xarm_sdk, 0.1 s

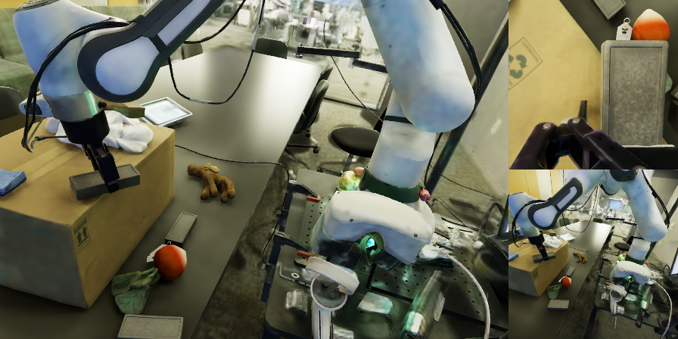R 588 210 274, -10 -13 -99, -83 55 1, 76. Camera 190 656 678, 16 -84 -52, -95 -27 15
arm.set_servo_cartesian([588.4, 209.7, 274.4, 179.4, -9.7, -123.4])
arm.set_gripper_position(718)

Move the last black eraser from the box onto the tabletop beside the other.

arm.set_servo_cartesian([587.2, 209.5, 277.7, 179.7, -9.7, -123.5])
arm.set_gripper_position(715)
